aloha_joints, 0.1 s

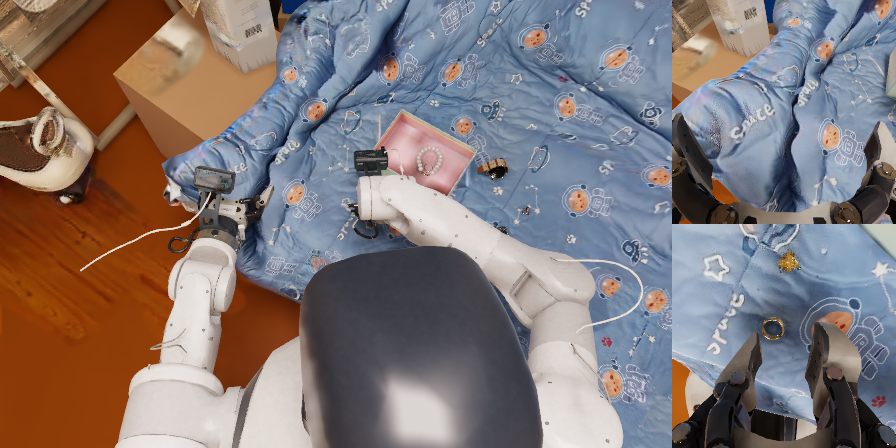R joints -36 -72 15 -84 -38 57 79, 453 -28 58, 27 1 -96, 10 -100 1, 37. L joints 111 -80 -89 -121 78 -2 -27, 459 247 195, 95 -13 -28, -13 -99 0, 126. Camera -5 43 1239, 34 1 -94, 4 -100 0
[1.942, -1.389, -1.560, -2.120, 1.360, -0.039, -0.475, 1.00, -0.633, -1.248, 0.260, -1.465, -0.661, 0.999, 1.378, 0.29]

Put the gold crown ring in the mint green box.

[1.942, -1.389, -1.560, -2.120, 1.360, -0.039, -0.475, 1.00, -0.638, -1.258, 0.259, -1.470, -0.666, 0.995, 1.389, 0.30]
